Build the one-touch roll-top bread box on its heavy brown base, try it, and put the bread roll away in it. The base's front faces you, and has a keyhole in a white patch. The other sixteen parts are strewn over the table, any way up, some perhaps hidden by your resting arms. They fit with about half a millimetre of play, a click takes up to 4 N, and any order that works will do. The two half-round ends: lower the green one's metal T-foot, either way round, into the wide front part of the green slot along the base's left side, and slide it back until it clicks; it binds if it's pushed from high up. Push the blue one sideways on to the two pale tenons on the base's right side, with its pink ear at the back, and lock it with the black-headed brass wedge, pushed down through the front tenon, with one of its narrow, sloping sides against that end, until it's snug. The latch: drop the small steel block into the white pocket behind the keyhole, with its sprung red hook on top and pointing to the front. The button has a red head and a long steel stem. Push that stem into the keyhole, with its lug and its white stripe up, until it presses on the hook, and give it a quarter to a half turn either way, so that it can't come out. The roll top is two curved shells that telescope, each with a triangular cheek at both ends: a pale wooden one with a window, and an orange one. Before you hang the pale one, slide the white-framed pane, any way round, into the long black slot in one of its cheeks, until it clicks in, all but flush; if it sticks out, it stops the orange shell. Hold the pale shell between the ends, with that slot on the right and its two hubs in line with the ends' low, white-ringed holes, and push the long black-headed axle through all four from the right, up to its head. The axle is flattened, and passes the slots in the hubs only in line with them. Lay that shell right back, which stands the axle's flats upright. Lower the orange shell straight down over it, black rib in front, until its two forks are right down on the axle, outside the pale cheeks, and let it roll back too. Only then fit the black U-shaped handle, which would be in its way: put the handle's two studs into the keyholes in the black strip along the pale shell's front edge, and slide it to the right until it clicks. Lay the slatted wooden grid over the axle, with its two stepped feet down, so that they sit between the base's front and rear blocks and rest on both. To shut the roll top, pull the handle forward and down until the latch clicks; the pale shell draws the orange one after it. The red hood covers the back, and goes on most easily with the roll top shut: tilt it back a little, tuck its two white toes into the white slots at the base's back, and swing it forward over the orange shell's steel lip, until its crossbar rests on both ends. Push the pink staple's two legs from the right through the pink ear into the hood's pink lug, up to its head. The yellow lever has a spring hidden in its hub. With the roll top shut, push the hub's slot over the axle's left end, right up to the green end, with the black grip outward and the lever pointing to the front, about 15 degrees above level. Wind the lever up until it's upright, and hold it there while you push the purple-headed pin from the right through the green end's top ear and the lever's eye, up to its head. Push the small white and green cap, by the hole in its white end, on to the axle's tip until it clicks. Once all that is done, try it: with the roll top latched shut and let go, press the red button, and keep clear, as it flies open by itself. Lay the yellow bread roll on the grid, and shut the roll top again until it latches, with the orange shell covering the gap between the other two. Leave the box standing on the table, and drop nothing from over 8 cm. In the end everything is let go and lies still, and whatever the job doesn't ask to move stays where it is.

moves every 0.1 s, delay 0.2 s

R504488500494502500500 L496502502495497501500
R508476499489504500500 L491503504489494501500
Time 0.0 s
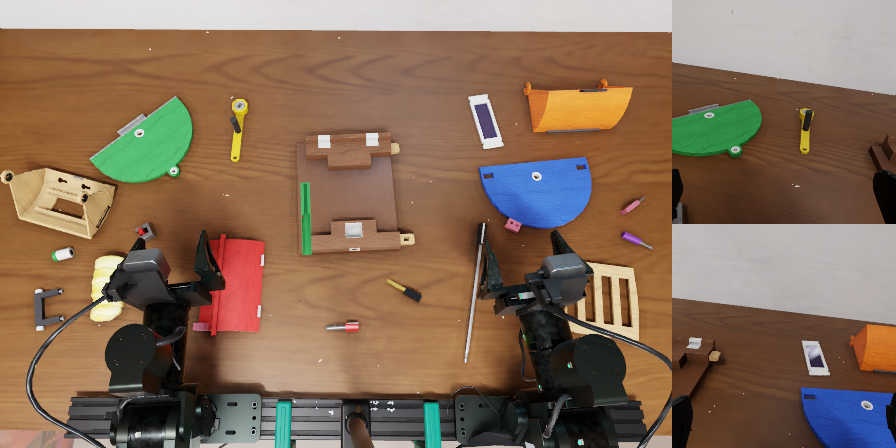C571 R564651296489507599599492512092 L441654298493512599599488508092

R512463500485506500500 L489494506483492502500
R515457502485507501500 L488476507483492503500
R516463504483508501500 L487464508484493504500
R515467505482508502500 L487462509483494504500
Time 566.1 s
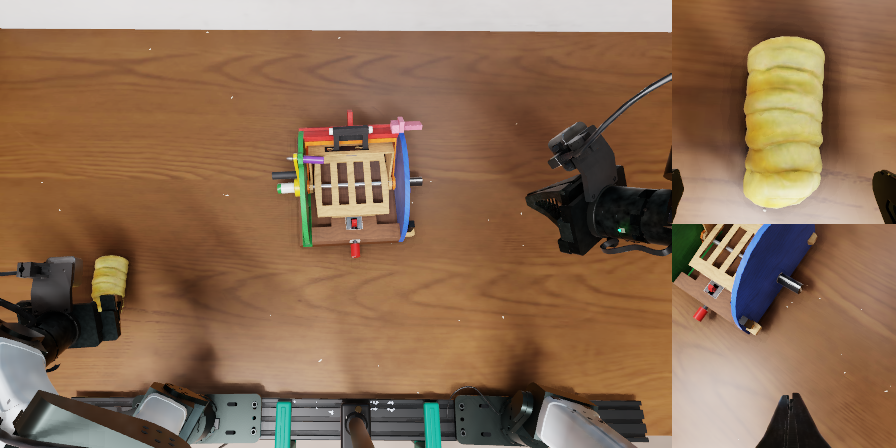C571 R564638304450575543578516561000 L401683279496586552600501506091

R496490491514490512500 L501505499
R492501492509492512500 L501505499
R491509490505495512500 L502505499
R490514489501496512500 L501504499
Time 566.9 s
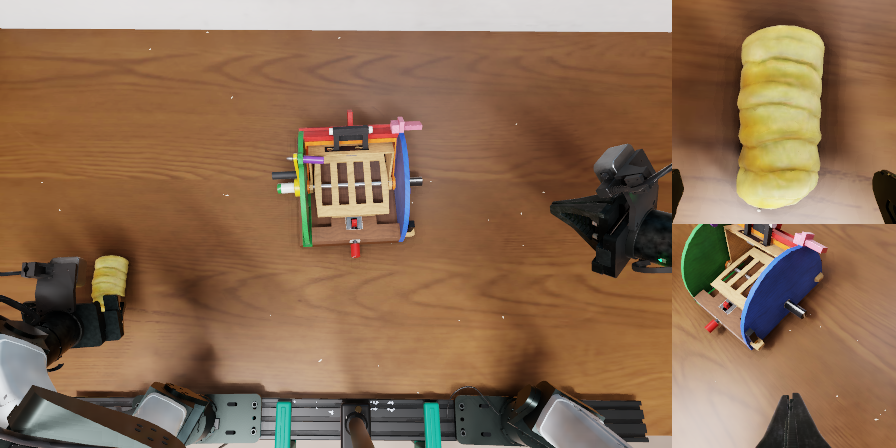C571 R569636300438560551570513570000 L402684279497587549600499507091

R492510493500499510500
R492507494500498509500
R492505495500499508500
R491504495499499508500
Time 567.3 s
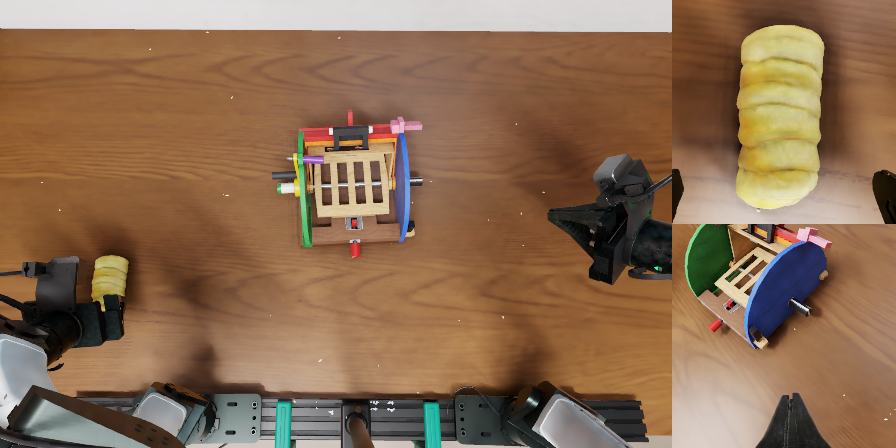C571 R570639299436558551570516570000 L402684279497587549600499507091

R490503495499499508500
R491502495499499508500
R491502495499499508500
R493501497500500506500
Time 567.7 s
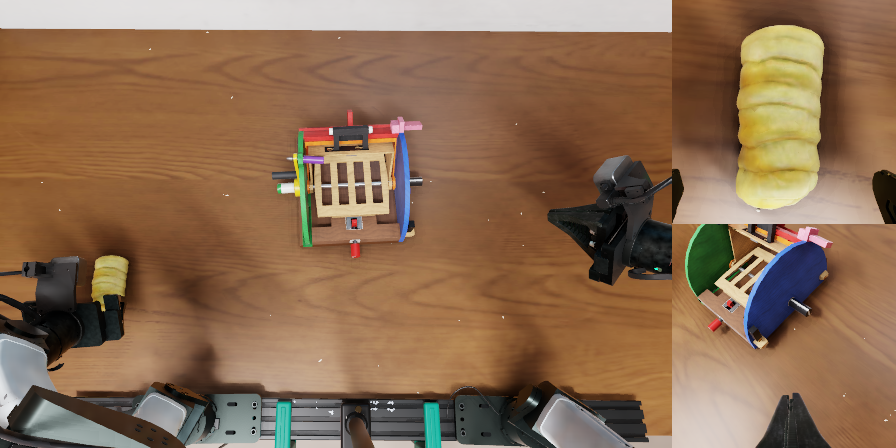C571 R570639299435557551569516570000 L402684279497587549600499507091

R495500498500500504500
R497500498
R499499499
hold
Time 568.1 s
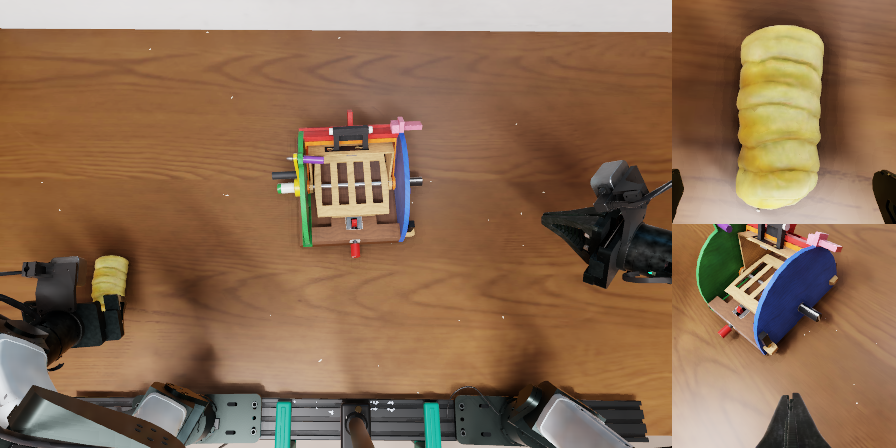C571 R568640298432553550568520571000 L402684279497587549600499507091

hold
hold
L499506504501501500500
L498511507501502500500
L501516508501503498500
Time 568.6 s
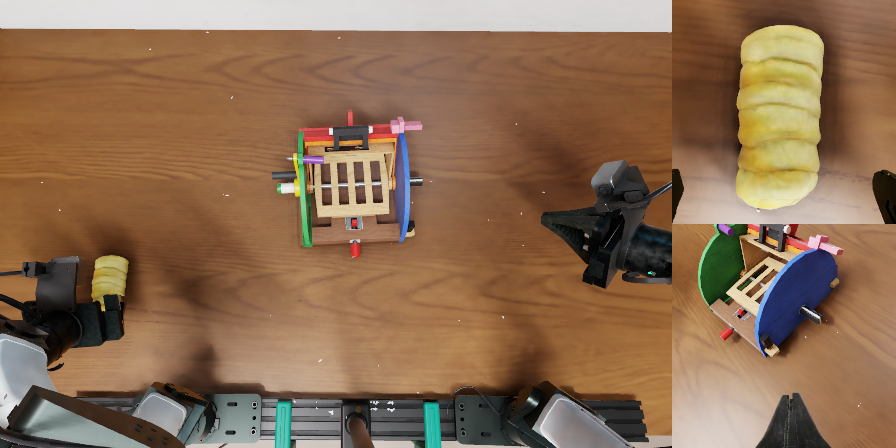C571 R568640298432553550568520571000 L402684279497587549600499507091

L504515507500503498500
L504512506501503498500
L503509505
L503508505
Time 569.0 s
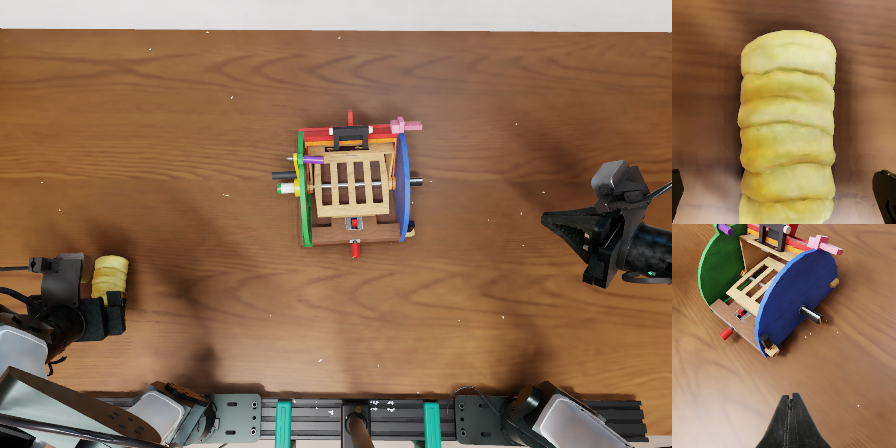C571 R568640298432553551568520571000 L400688281497587550600500504091

L504507505
L504507504
L504508504
L504507503
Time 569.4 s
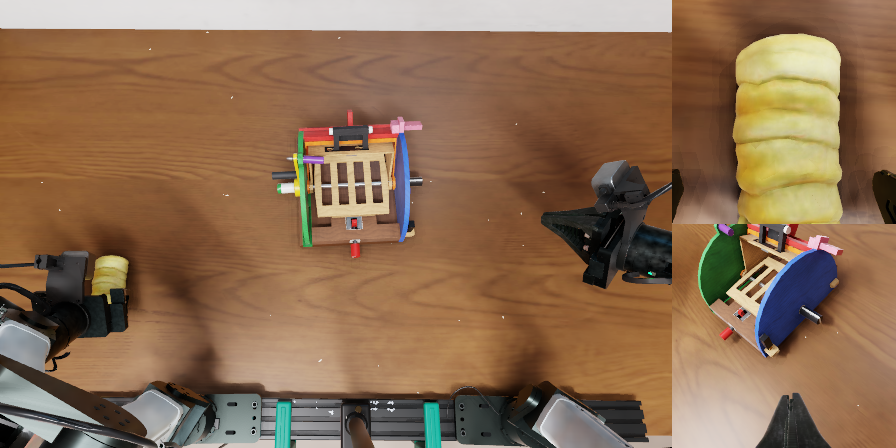C571 R568639298432553551568520571000 L400691283498586550600501503091

L504505502
L503502500
L503501500
L502501500
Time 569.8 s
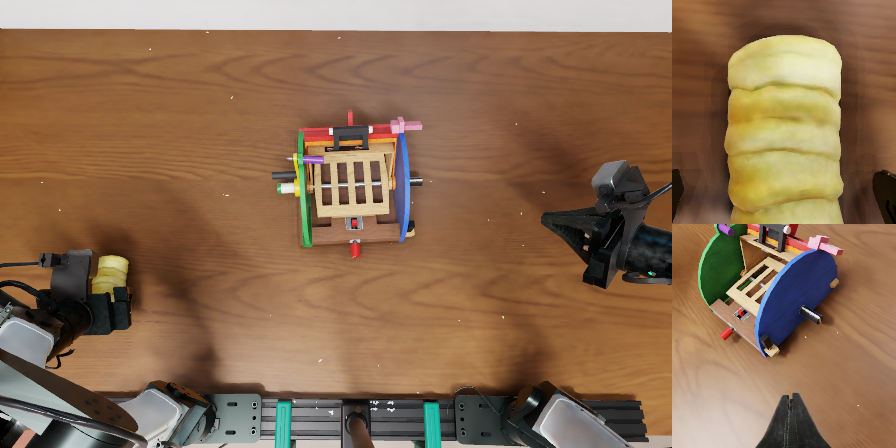C571 R568639298432553551568520571000 L401693284499586551600500502091

L502501500
L502501500
L502501500
hold
L501500501500500499460
L500499501500500500460
L500499501500500500474
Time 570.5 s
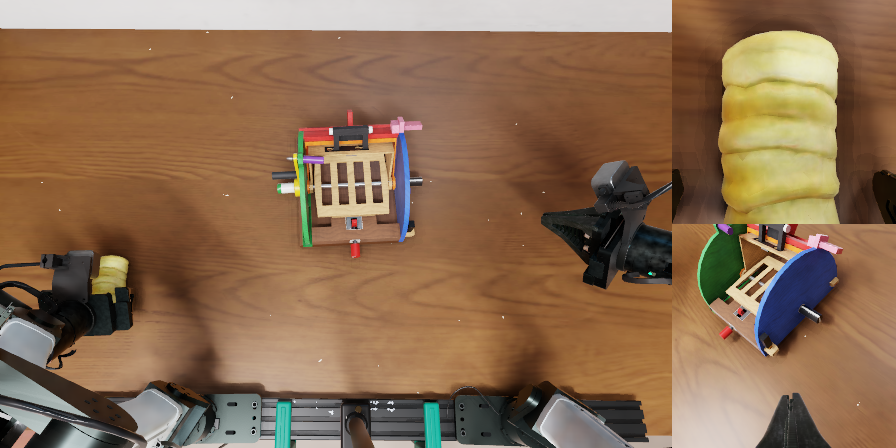C571 R568640298432553551568520571000 L401694284499586550600499503081

L500499501500500500493
L499499501500500500495
hold
hold
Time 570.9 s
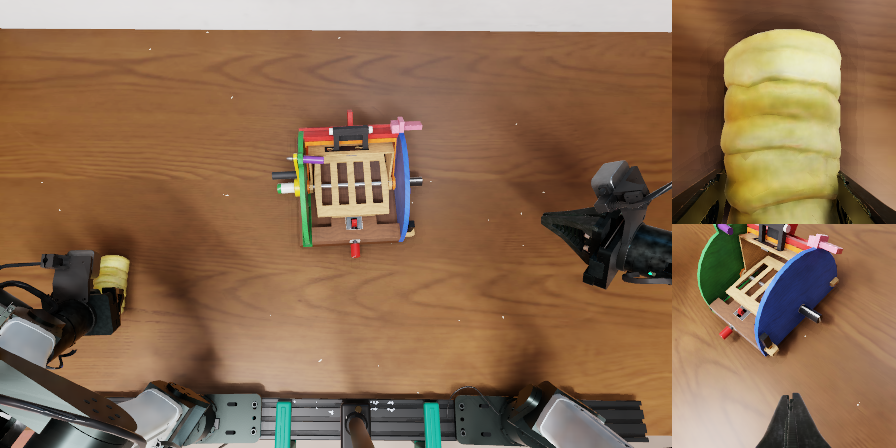C571 R568640298432553551568520571000 L401694284500586550600499503049

L499493500500500500506
L499487500
L497472501
L494459503502500503500
L488463507504500506500
L487475507504500507500
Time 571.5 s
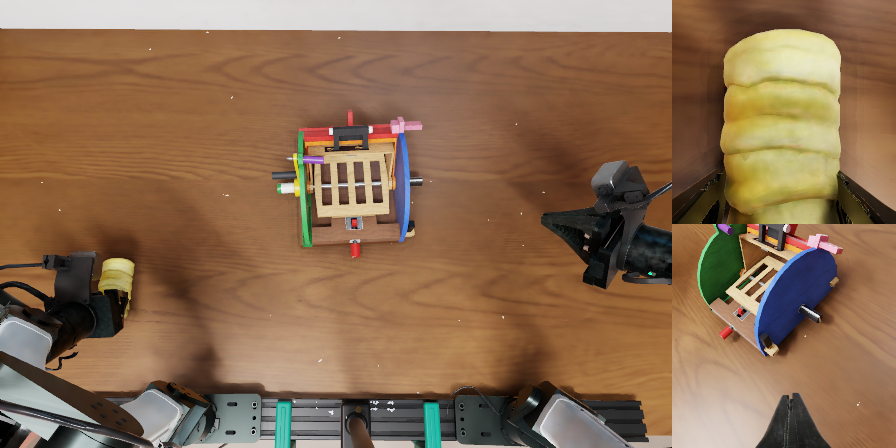C571 R568640298432553551568520571000 L404691282505588547600493503049

L493488504502500504500
L495492502502500503500
L494491502502500503500
L494492502502500503500
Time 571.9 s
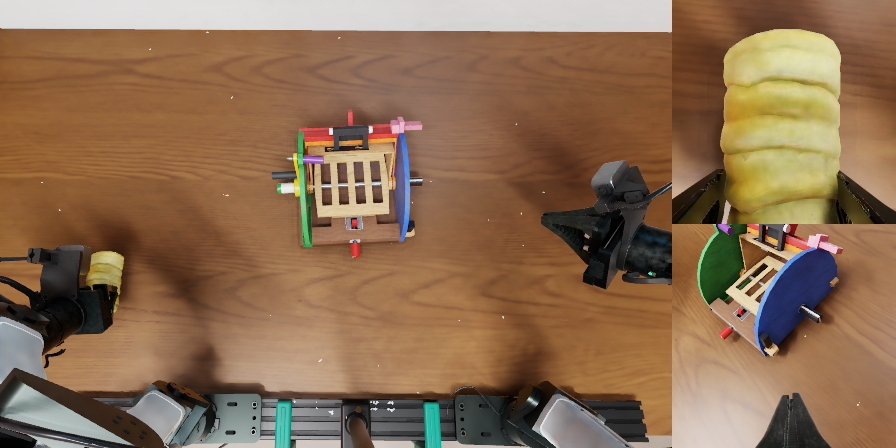C571 R568640298432553551568520571000 L403685283502587549600496503049

L495492502501500503500
L495494502
L496496501
L498499500
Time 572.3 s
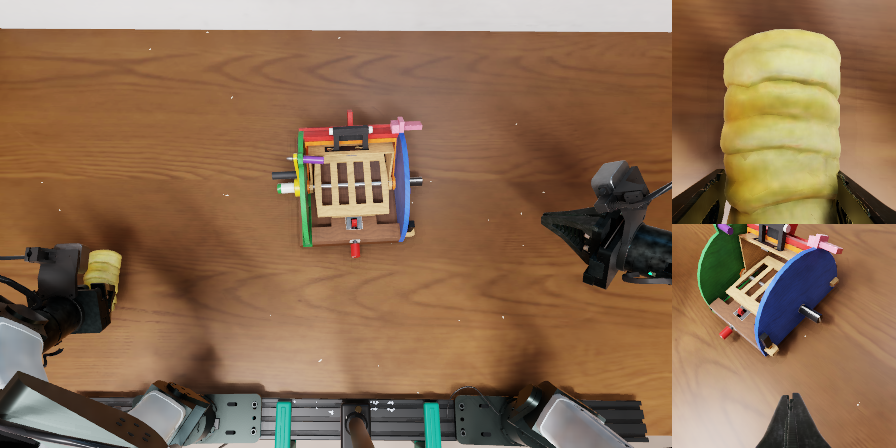C571 R568640298432553551568520571000 L402684284500586550600498503049

hold
hold
L507488510498500499500
L514477520496501498500
L523467533494500499500
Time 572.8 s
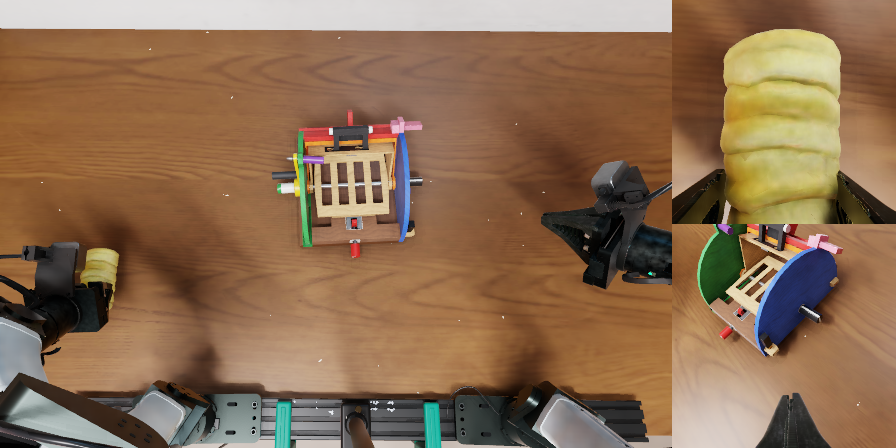C571 R568640298432553551568520571000 L401683284500586551600499503049

L528466538492498499500
L530473532492495499500
L526479524493492500500
L524483519493491501500
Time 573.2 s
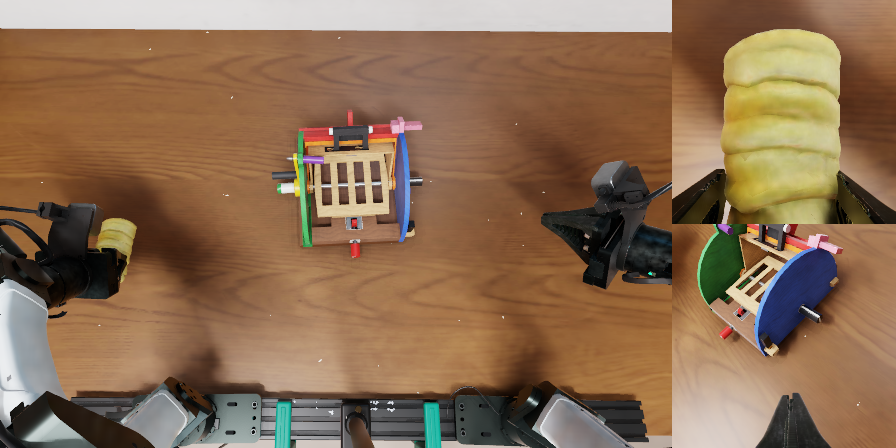C571 R568640298432553551568520571000 L410674294506589546600496495049

L514489512495492501500
L514488512497492502500
L520488511496493502500
L528484515496495502500
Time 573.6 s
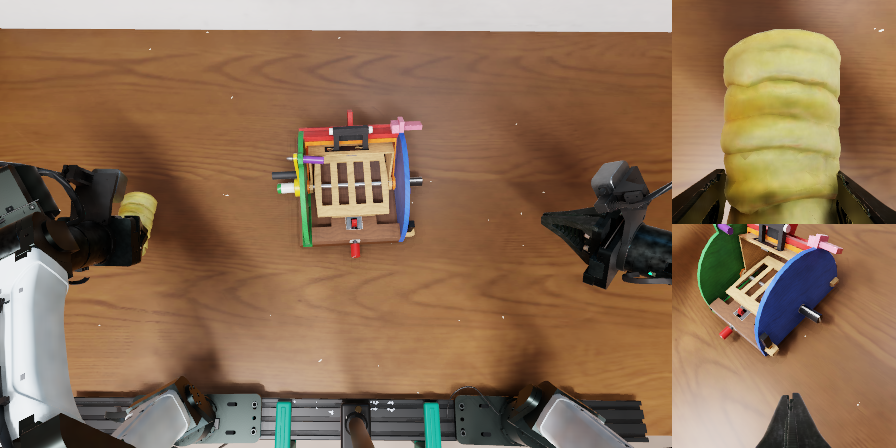C571 R568640298432553551568520571000 L420666302506591541600495496049

L517488511498494502500
L517490510498493503500
L523491509497494503500
L530487512498495503500
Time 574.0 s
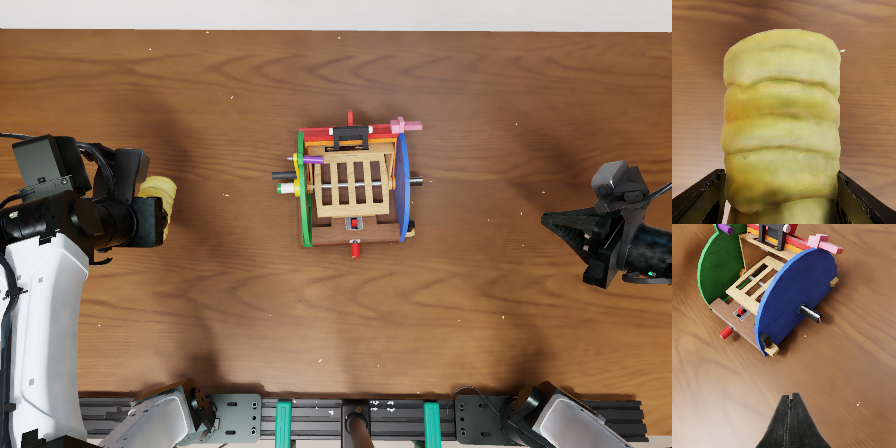C571 R568640298432553551568520571000 L430661307505592538600496498049

L518491509499494503500
L518494507499493503500
L523495506498493503500
L532491509499494503500
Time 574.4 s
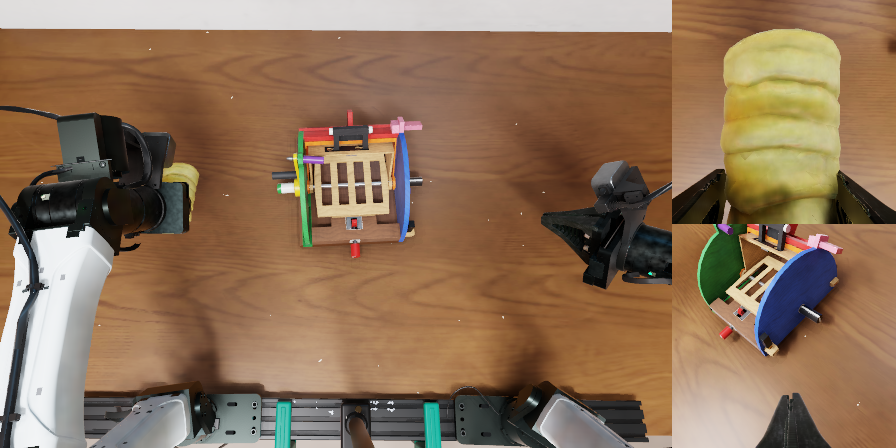C571 R568640298432553551568520571000 L440656310503592539600497498049

L519495508499494503500
L519496506499493503500
L523496504499493503500
L533493506501494503500
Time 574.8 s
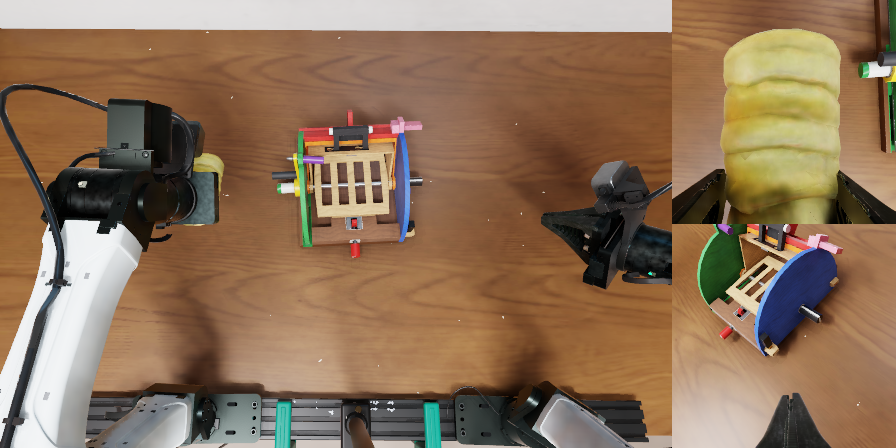C571 R568640298432553551568520571000 L451652312503592539600498499049

L520497505501494503500
L520498504501493503500
L525499503501493503500
L535496504503495503500
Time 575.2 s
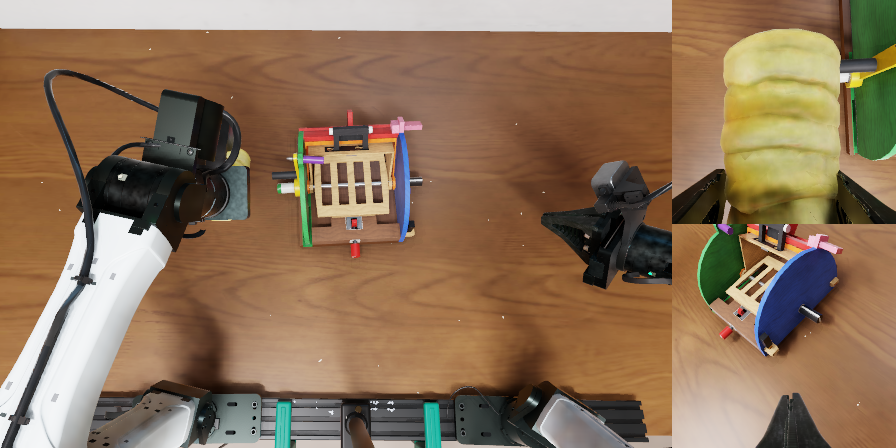C571 R568640298432553551568520571000 L461649312502592540600498499049

L521499504502494503500
L520501503502493503500
L525502502503493503500
L536502501504495502500
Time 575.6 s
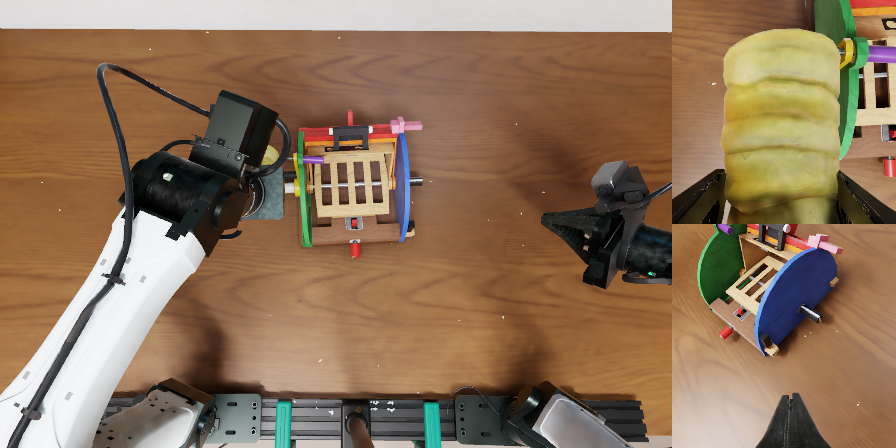C571 R568640298432553551568520571000 L472646312502591542600498500049

L522502502503494502500
L522505504504494502500
L527507504505494502500
L537509503505495502500
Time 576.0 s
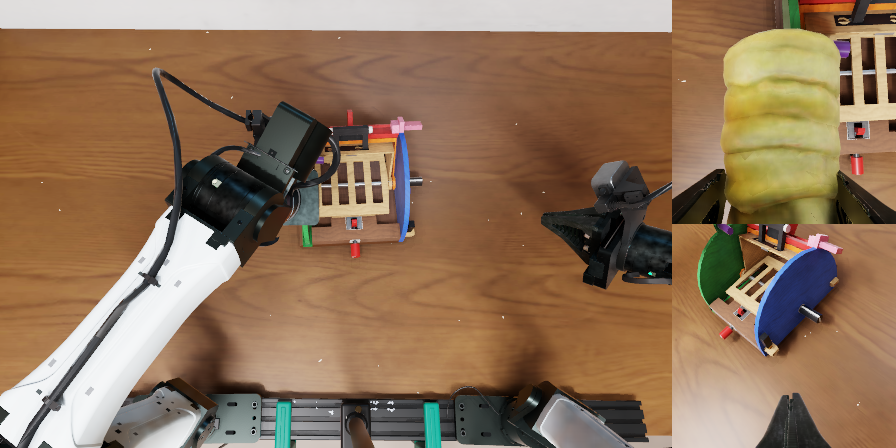C571 R568640298432553551568520571000 L483646311503590544600497500049

L524508504504495502500
L522512506504494502500
L524517507505494502500
L533523505505496502500
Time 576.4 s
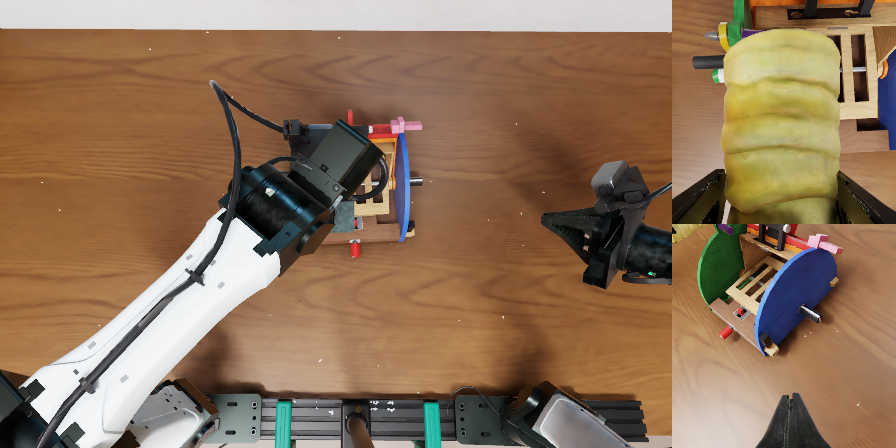C571 R568640298432553551568520571000 L494648309503589546600496500049

L527533506503496503500
L520539507503495504500
L513543507502495505500
L503538503500496507500
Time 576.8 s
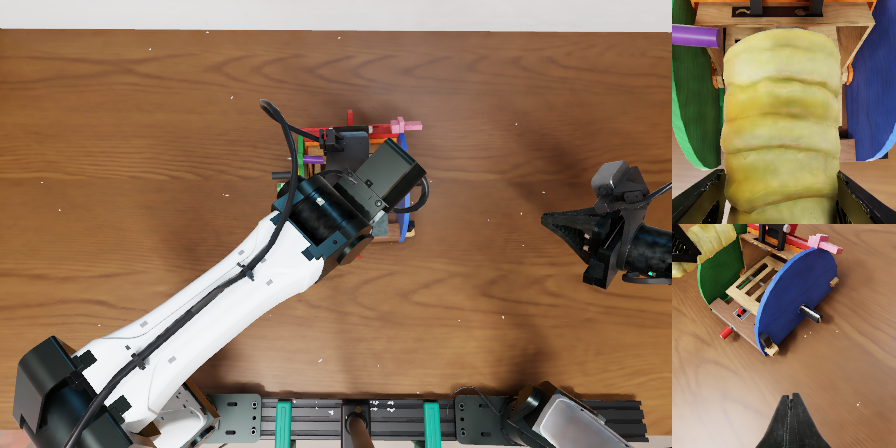C571 R568640298432553551568520571000 L506653311506586550600493500049

L496537503499496508500
L493534505500497507500
L492535504499497507500
L489535503498497508500
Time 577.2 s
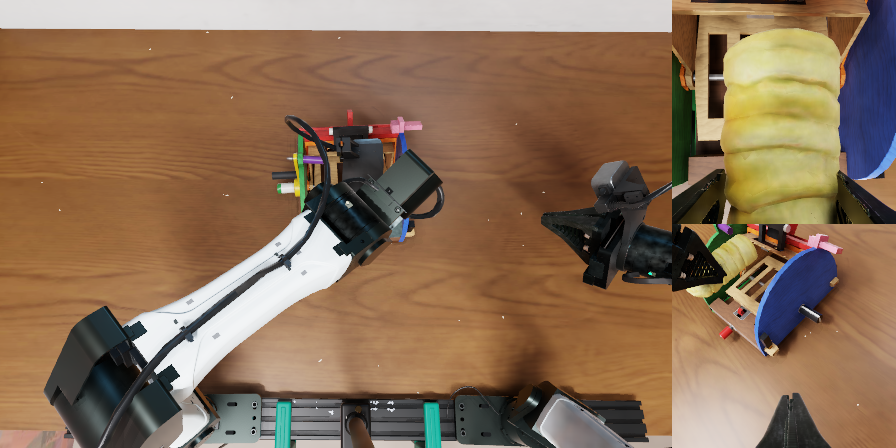C571 R568640298432553551568520571000 L510661313505586551600493502049

L489531503499497507500
L490525502499498507500
L489523503499498507500
L489522505500497506500
